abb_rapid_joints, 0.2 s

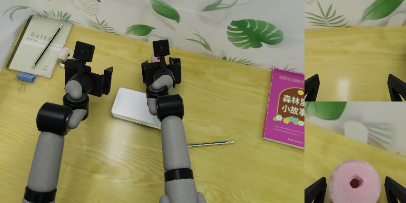R joints -5 -15 -13 -75 -12 31 -3, 628 29 37, 78 28 -56, 34 -94 1, 68. L joints 12 8 -1 -126 0 56 -7, 543 192 104, 83 -9 -56, -11 -99 0, 79. Camera 209 -34 804, 35 7 -94, 20 -98 0
T_ROB_R: MoveAbsJ [-5.5,-14.6,-13.2,-75.3,-11.9,31.5,-3.2], vmax, fine, tool0;
T_ROB_R: g_MoveTo 67.6;
T_ROB_L: MoveAbsJ [11.8,8.1,-1.1,-126.3,-0.2,56.0,-7.3], vmax, fine, tool0;
T_ROB_L: g_MoveTo 79.4;

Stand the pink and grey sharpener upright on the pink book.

T_ROB_R: MoveAbsJ [-5.4,-14.6,-13.2,-75.0,-11.9,31.0,-3.1], vmax, fine, tool0;
T_ROB_R: g_MoveTo 56.9;
T_ROB_L: g_MoveTo 79.6;
